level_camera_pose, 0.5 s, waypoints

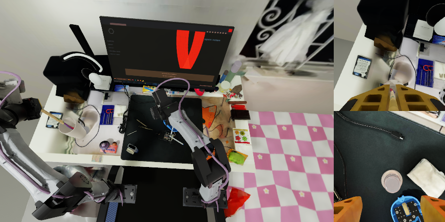R -18 790 363, -18 88 44, 93 0 37, 58. L -467 530 265, -17 70 69, 98 1 22, 5. Camera 901, 1 91 41, 100 -2 0
R496697341482588544593500537058 L383632316483570569598501522005

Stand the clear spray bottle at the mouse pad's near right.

R493710346482588544593500538016 L382657315481562576598504521000
